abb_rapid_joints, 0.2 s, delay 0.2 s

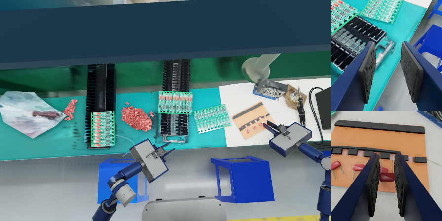R joints -76 57 100 -86 61 70 -43, 598 -409 52, 63 37 -68, 51 -86 0, 15. L joints -111 -92 125 -108 -28 78 16, 515 70 124, 38 -66 -65, -87 -50 0, 26. Camera 446 88 1162, 22 -1 -97, -6 -100 0
T_ROB_R: MoveAbsJ [-76.1,56.5,99.8,-85.9,61.3,70.2,-42.7], vmax, fine, tool0;
T_ROB_R: g_MoveTo 14.5;
T_ROB_L: MoveAbsJ [-110.6,-91.6,124.6,-107.6,-27.7,77.6,16.1], vmax, fine, tool0;
T_ROB_L: g_MoveTo 26.3;

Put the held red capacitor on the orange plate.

T_ROB_R: MoveAbsJ [-75.9,55.8,100.8,-81.4,63.1,68.5,-47.2], vmax, fine, tool0;
T_ROB_R: g_MoveTo 0.0;
T_ROB_L: g_MoveTo 26.0;
